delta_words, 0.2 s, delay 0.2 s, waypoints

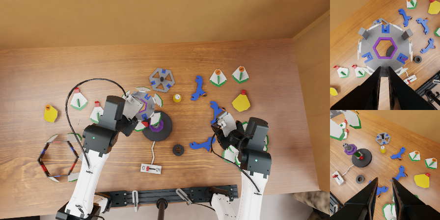R 213 879 50, -41 77 48, 80 5 59, 28. L -120 861 86, 27 91 33, 80 -2 -60, 14. Camera 1115, 1 99 12, 100 -1 0

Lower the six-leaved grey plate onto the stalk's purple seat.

R right 10 up 8 tipaway 2 cw 3 tipright 2 close 1 L right 47 down 32 near 46 tipaway 4 cw 30 tipright 3 close 14
